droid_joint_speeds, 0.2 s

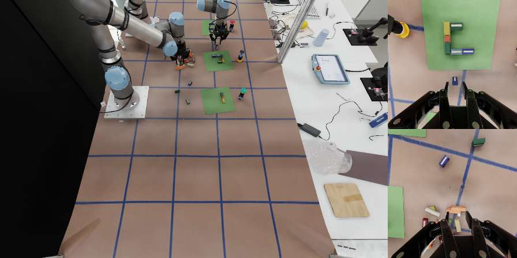R joints 114 -88 131 -134 -90 100, 317 -85 68, 0 0 -100, -97 -25 0, 44. L joints -103 -119 -96 -56 94 70, 581 126 55, -1 6 -100, -99 -12 0, 36. Camera 416 -1107 1033, 0 47 -88, 100 1 0

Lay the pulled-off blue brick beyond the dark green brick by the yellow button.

[-0.41, -0.18, 0.15, 0.03, -0.01, -1.57, 0.61, -0.42, -0.49, 0.70, -0.93, 0.96, -0.68, 0.58]
